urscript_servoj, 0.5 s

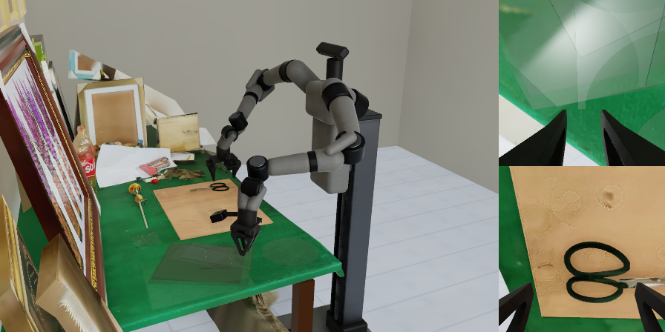R joints -43 71 -67 -127 -18 44 -63, 348 -232 59, -1 -5 -100, 100 6 -2, 85. L joints -31 56 -30 -96 -6 64 -63, 473 395 74, 9 2 -100, -64 -77 -7, 29. Camera 901 1644 821, -31 -89 -34, -94 33 0
servoj([-0.7435, 1.2366, -1.1607, -2.2250, -0.3123, 0.7763, -1.0955]) # right
rq_move(13) # right
servoj([-0.5443, 0.9823, -0.5156, -1.6797, -0.1093, 1.1242, -1.0927]) # left
rq_move(172) # left

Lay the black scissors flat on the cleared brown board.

servoj([-0.8235, 1.3614, -1.1874, -2.3663, -0.2722, 0.8023, -1.1178]) # right
rq_move(9) # right
servoj([-0.5462, 1.1363, -0.5073, -1.8581, -0.0065, 1.2051, -1.1008]) # left
rq_move(170) # left
